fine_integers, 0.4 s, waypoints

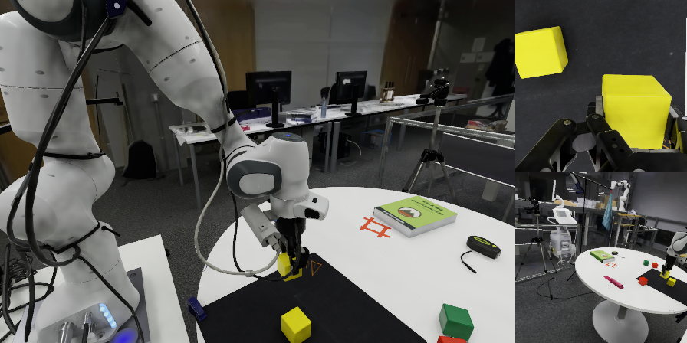R 433 -160 110, 0 -1 -100, 13 99 -1, 50. Camera 133 -577 584, 42 82 -38, 88 -47 -3
43268,-16026,11009,-2077,-31318,228,4985

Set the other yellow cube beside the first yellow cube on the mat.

45698,-24431,8770,892,-31390,-32,1017
